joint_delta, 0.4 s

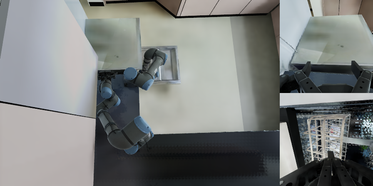R joints -210 -209 -79 -29 151 125, -28 -556 272, 94 -14 -32, 33 1 94, 0. L joints -142 -100 -121 0 68 24, 200 -323 1075, 13 -77 -62, -99 -10 -9, 87. Camera -76 141 2418, 0 -20 -98, -100 2 0

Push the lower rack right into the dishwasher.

R494503500490495491500 L500500500500500500501
